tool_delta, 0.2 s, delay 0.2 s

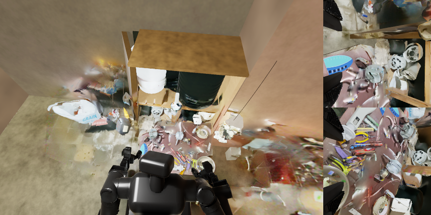R 293 1379 380, -30 68 67, 89 -4 44, 82. L -223 1373 510, 15 59 79, 98 -1 -19, 82. Camera 1547, 0 83 56, 100 -1 0

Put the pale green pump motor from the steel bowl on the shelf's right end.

R469553488520490478500
